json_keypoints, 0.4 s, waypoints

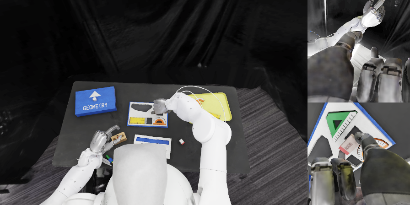R 540 -72 55, 33 -1 -94, -12 -99 -3, 38, tips -47 -74 200, -46 -121 200, -22 -77 99, -3 -78 93, 16 -85 82. L 365 161 167, 51 -81 -28, 77 28 57, 34, tips -50 71 198, -50 113 197, -28 75 100, -8 77 94, 9 86 86. Camera 78 -28 1154, 43 -1 -90, -1 -100 0
{"right": {"points": [501.2, -70.2, 167.9, 543.8, -43.0, 55.4, 537.0, -100.3, 53.7], "thumb": [-47.3, -73.6, 199.6], "index": [-46.0, -120.6, 199.5], "middle": [-22.3, -77.1, 98.7], "ring": [-2.7, -78.1, 93.0], "little": [15.9, -85.0, 82.5]}, "left": {"points": [304.5, 258.6, 200.4, 386.1, 168.5, 182.0, 344.5, 153.2, 151.2], "thumb": [-49.6, 71.0, 198.0], "index": [-49.7, 112.6, 196.8], "middle": [-27.6, 74.9, 99.9], "ring": [-7.9, 76.9, 94.0], "little": [9.4, 85.9, 86.2]}}

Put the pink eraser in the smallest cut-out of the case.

{"right": {"points": [498.3, -72.9, 166.9, 541.9, -51.9, 54.7, 538.9, -97.6, 54.4], "thumb": [-47.4, -73.4, 199.6], "index": [-46.0, -120.7, 199.5], "middle": [-22.3, -77.2, 98.6]}, "left": {"points": [304.7, 258.6, 200.5, 387.0, 168.7, 182.6, 343.8, 152.9, 150.8], "thumb": [-49.3, 71.6, 197.8], "index": [-49.5, 111.9, 196.7], "ring": [-7.8, 76.8, 94.2], "little": [9.4, 86.0, 86.1]}}
